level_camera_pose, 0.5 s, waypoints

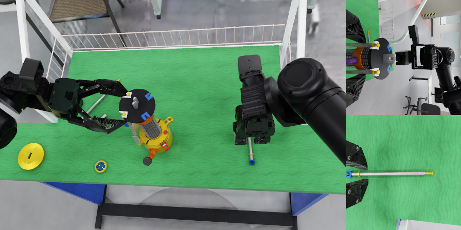R 63 821 268, 1 100 -1, 100 -1 1, 19. L -206 657 304, 95 26 -14, -15 0 -99, 57. Camera 874, -15 91 39, 99 16 0
R516705317501600499600499501019 L448664326595526486485500401057

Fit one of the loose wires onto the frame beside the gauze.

R515711316500600499600500501020 L448664326595526486485500401016
